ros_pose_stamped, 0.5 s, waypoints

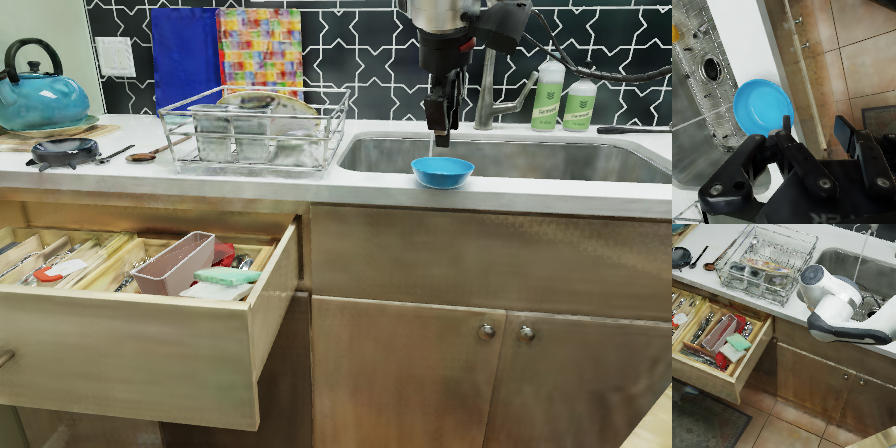R 498 111 117, 13 -33 -94, -40 85 -35, 51. Camera 40 709 271, 71 -58 -39, -63 -78 0
pose: {position: {x: 0.4979, y: 0.1115, z: 0.1165}, orientation: {x: -0.211, y: 0.961, z: -0.177, w: 0.028}}
gripper: {position: 0.0508}

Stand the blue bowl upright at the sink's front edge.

pose: {position: {x: 0.5244, y: 0.1001, z: 0.0821}, orientation: {x: -0.294, y: 0.927, z: -0.221, w: 0.069}}
gripper: {position: 0.0509}
